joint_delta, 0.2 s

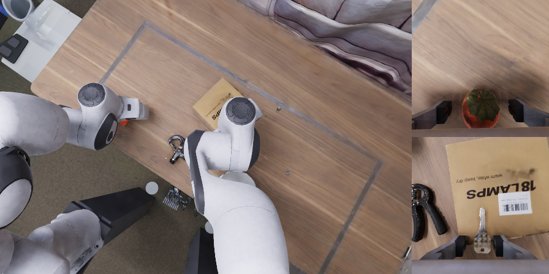R joints 16 32 8 -114 -7 145 6, 555 -2 98, 0 0 -100, 93 -37 0, 39. L joints 11 24 2 -149 -4 173 28, 405 349 23, -1 0 -100, 56 -83 -1, 78. Camera 395 -4 961, 12 6 -99, 53 -85 1

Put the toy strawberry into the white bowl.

R502508496503498504506502 L500500500500500500502500
